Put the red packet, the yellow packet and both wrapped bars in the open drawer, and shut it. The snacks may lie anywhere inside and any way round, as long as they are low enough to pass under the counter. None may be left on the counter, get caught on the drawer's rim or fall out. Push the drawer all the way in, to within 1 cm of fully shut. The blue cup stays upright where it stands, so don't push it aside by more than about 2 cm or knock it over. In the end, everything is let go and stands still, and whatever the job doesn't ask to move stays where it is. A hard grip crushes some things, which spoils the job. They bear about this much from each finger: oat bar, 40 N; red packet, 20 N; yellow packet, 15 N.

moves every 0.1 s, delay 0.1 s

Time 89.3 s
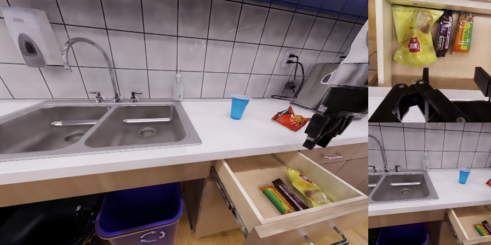C527 R602549327493600494405492470064e613405244

R533469566496492511500
R532473569496492512506
R532476571495492512500
R532478573495492513506
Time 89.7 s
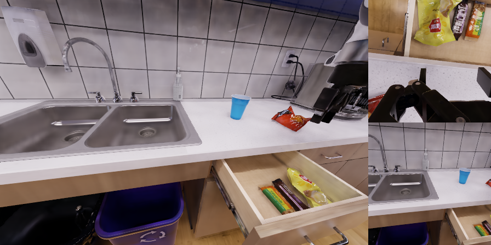C527 R615536343489599492408487464071e617407248

R532479575495491513500
R532479576496491513506
R533479577496491513500
R534485577496491513505
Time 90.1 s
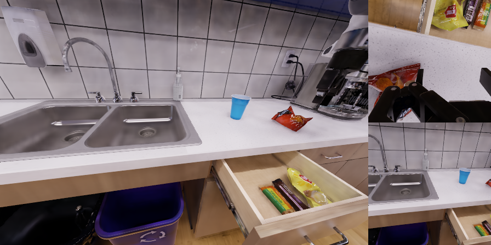C527 R627526360483598488411480458077e623413259

R535492578496491513500
R532515573497491512506
R530536568497491512500
R523557557497491511505
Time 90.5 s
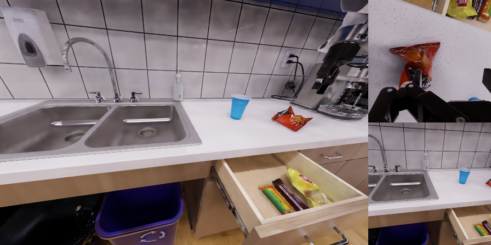C527 R638521377477596484416472454083e630426274

R518569548497491510500
R510556535498493508500
R505537525499495506500
R502518517500496504500
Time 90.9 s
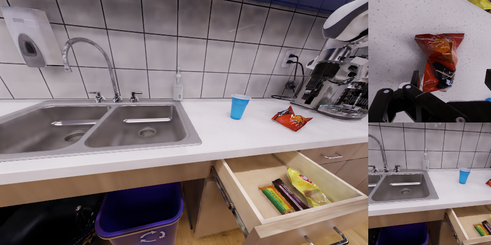C527 R643536388471594480420465451086e636444287

R499506512501496503500
R497502508501496503500
R496504506500496503500
R496507506500497502500
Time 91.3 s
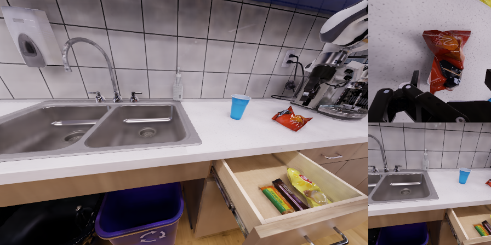C527 R644537389470593479422463450086e637450290

R498506507
R500503507
R501499504
R501496502
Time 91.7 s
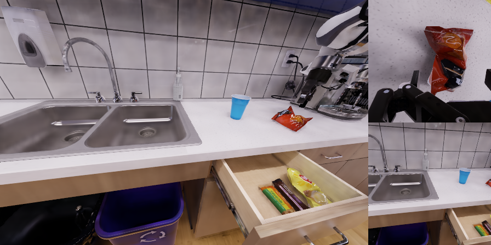C527 R643540391469593478423462448086e637453292

R500495500
R500496499
R499498498
R499499498
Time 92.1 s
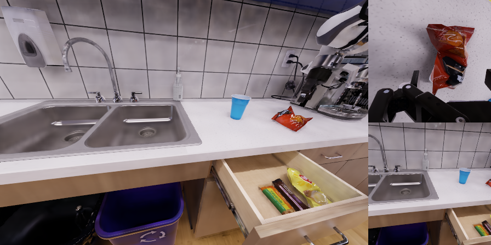C527 R644539392470593479423463448086e637454292

R499499497
R499499498
R499499498
R499499497
R500499497
R500500497
R500500497
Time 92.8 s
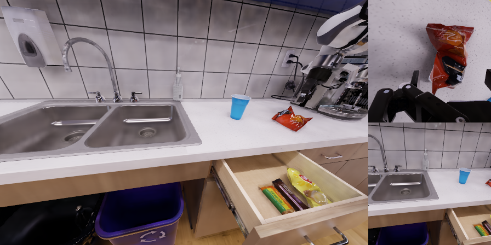C527 R643539392469593479423462448086e637454292

R499499498
hold
hold
hold
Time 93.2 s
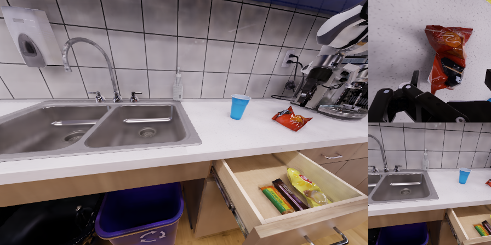C527 R643539391469593478423462448086e637453292

hold
hold
R501502502
R501502502
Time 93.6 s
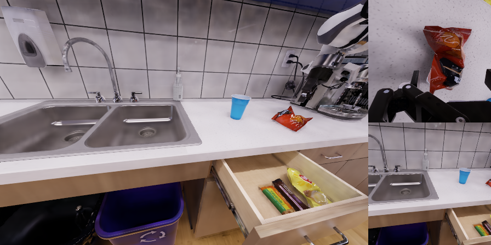C527 R643538391469592478423462448086e637453292

R497511500500501502500
R493521498499501504500
R490530496498501505500
R490536497498501505500
R490539498498501506500
R490540499498501506500
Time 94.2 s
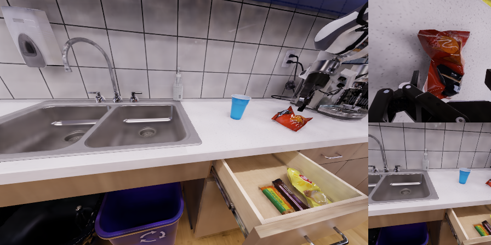C527 R640545388465590475424457450086e637454292

R493530502499501505500
R496519505501500504500
R492509504501500504500
R486502501501500505500
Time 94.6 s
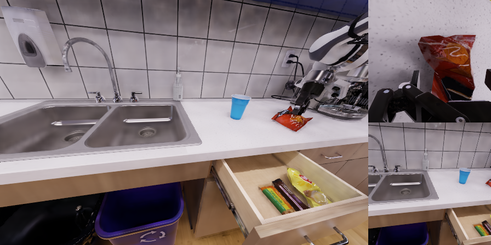C527 R638553386462588472425453453086e638458293

R481500497500500506500
R477500492499500507500
R475498489498500507488
R475496487497500508488
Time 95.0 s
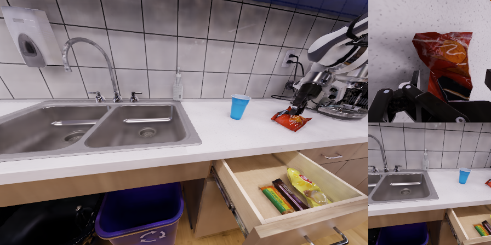C527 R633554384458586471427449454085e637457293

R482495491498500506491
R489495494499500505500
R494494496500500503500
R496494498500500503500
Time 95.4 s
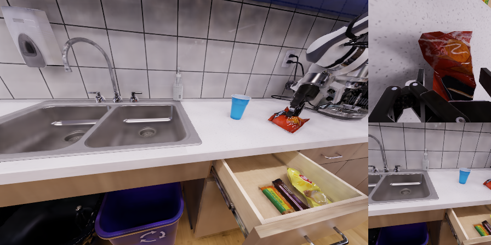C527 R629554382455584469429445455075e637456293

R504498502500500503500
R511502506500499503500
R509503505499499504500
R505504504499499504500
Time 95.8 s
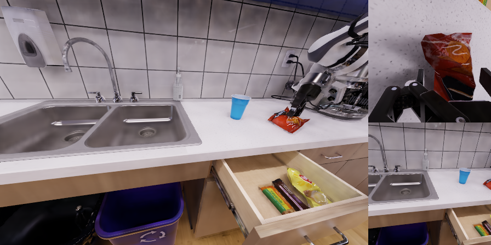C527 R630553381454583469430445455075e638456292

R496506503499499504500
R489506500499499504500
R489505501499499504500
R492504501499499503500
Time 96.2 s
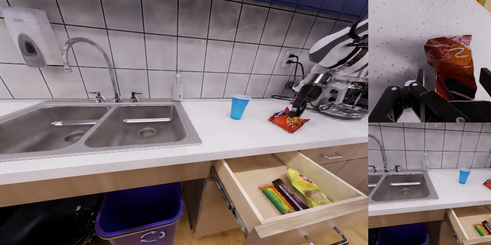C527 R630554381452582468431443456075e639457293

R496503502
R497503502
R497503502
R497503502
R498503502
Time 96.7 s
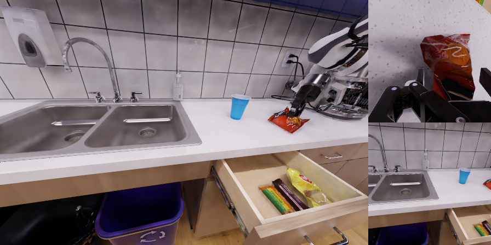C527 R628554381452581468431442456075e639457293

R500502503
R502501504
R502500503
R502500502
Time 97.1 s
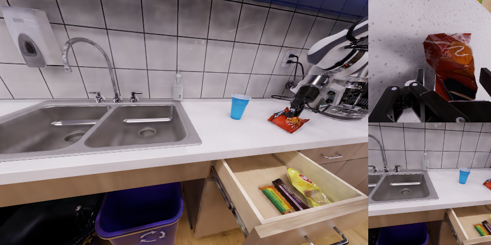C527 R628554381451581467432441456075e639459293

hold
hold
hold
hold
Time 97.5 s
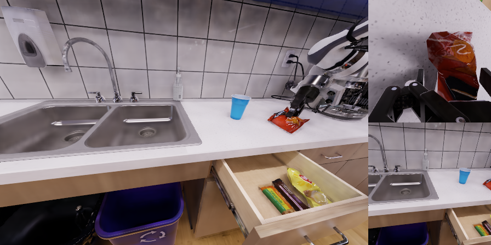C527 R628554381450580468433441456075e639460293

hold
R501500499500500499488
R501500499500500499488
R501500499500500499490
hold
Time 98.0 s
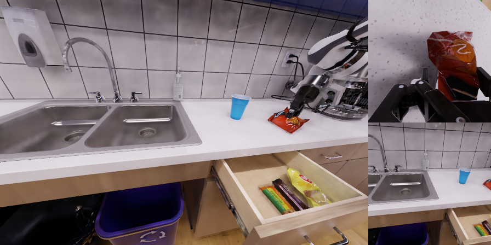C527 R628554382450580468433441456063e639459293

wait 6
R502490494
R503480488
R503470483
R504464479
R503471482
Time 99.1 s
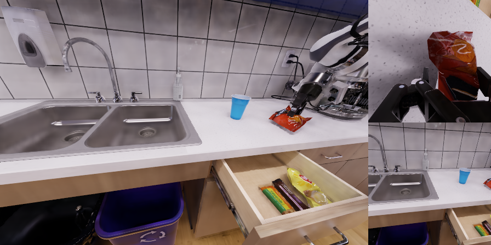C527 R628551380451581467432441456063e639456292

R501481485
R499491489
R498498493
R498500496
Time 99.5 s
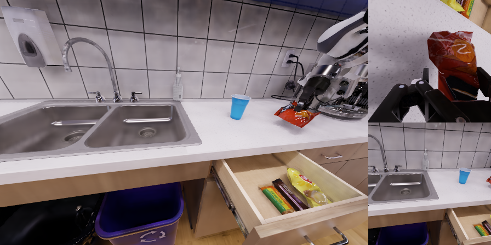C527 R629544377452581467432442456063e639449289

R499500498
hold
R500497501
R499497501
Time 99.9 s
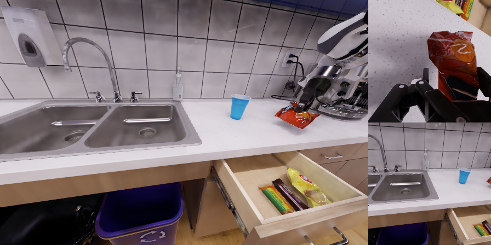C527 R629545376452581467432441457063e639448289

R498498502
R498499502
R497500502
R498501501
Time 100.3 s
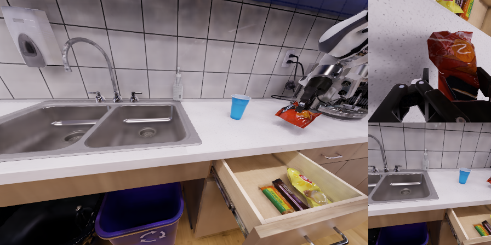C527 R629544376452581467432442456063e639447288

hold
hold
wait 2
R485501484500501499500
R470501466501503498500
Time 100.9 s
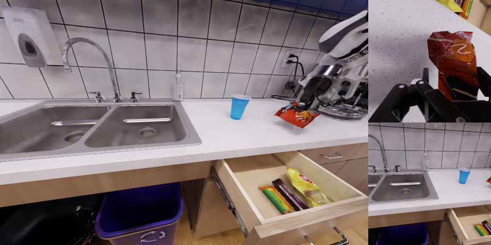C527 R629545376451581468432441456063e639446288

R456501449501504497500
R449497435500505495500
R448494428500506494500
R449493425500507493500
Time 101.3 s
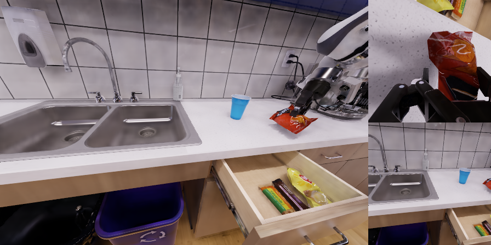C527 R617547366450581471431442457063e635435281

R450494425500507492500
R451495427501508492500
R451495429501508492500
R451495432501508492500
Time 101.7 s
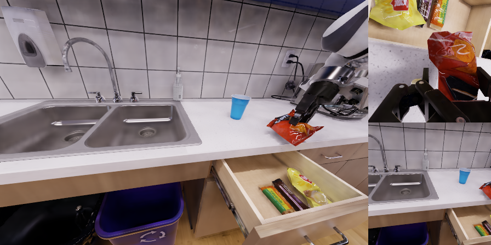C527 R601547347452584474426445462063e627420269

R451494434501507492500
R451494436502507492500
R450493438502507492500
R450493439502507493500
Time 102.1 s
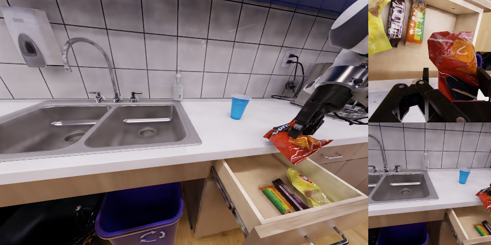C527 R586548328454586477421449466063e618411256

R452502445503507493500
R454512451503507493500
R465530471503507493500
R475545489502506494500
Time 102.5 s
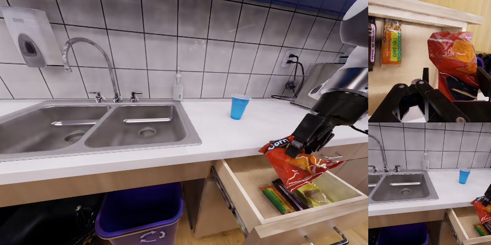C527 R573551311458589482416454471063e611406246

R483554505501505496500
R485561515500505498500
R484564517499504501500
R482564518498502502500
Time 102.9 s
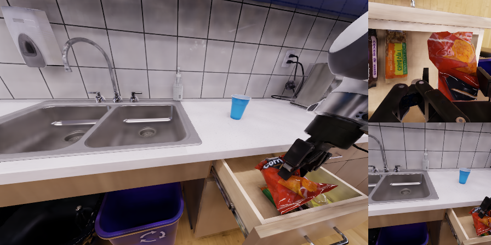C527 R572565307464592486411462474063e610409253

R480559519499500504500
R481556516499499504500
R484553511499498503500
R485548509498498503500
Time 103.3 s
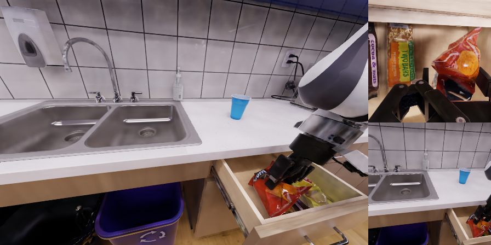C527 R571580310464592487411462476063e612419269

R485533513499499503500
R486519517500499503500
R487510517501500503518
R488504516501499502518
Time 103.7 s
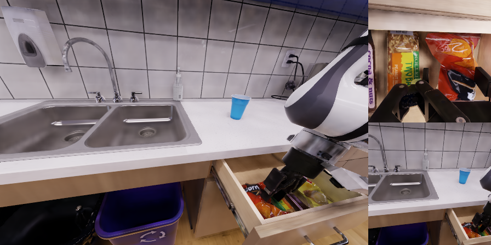C527 R570589309464592485411461477064e614426278

R489503515501499502516
R489503514501499502507
R490503511
R492504506
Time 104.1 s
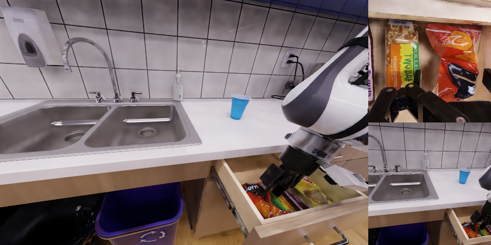C527 R569589312463592486411460476081e614427279

R495503502
R498502500
hold
R500498498
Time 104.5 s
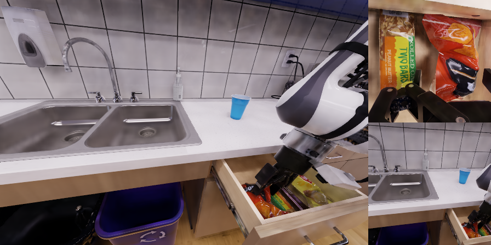C527 R567590313462592486412460475081e613429280

R500497498
R500497498
R500497499
R501497499
